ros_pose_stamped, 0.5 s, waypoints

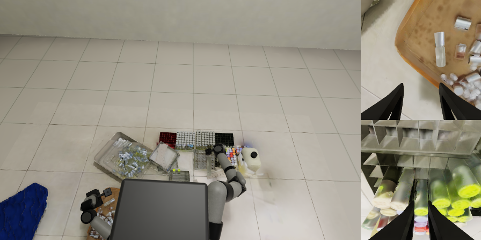R 502 -318 81, 1 -31 -95, 100 4 0, 16. L 141 485 123, 29 0 -96, -84 -49 -26, 45. Camera -159 -18 1471, 57 2 -82, 5 -100 2
right_pose: {position: {x: 0.5017, y: -0.3179, z: 0.0812}, orientation: {x: 0.684, y: 0.712, z: -0.110, w: 0.114}}
right_gripper: {position: 0.0159}
left_pose: {position: {x: 0.1410, y: 0.4852, z: 0.1228}, orientation: {x: -0.852, y: 0.502, z: -0.129, w: 0.074}}
left_gripper: {position: 0.0446}

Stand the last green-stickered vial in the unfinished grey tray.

right_pose: {position: {x: 0.5022, y: -0.3180, z: 0.0974}, orientation: {x: 0.685, y: 0.712, z: -0.108, w: 0.114}}
right_gripper: {position: 0.0096}
left_pose: {position: {x: 0.1405, y: 0.4855, z: 0.1227}, orientation: {x: -0.852, y: 0.502, z: -0.129, w: 0.074}}
left_gripper: {position: 0.0443}
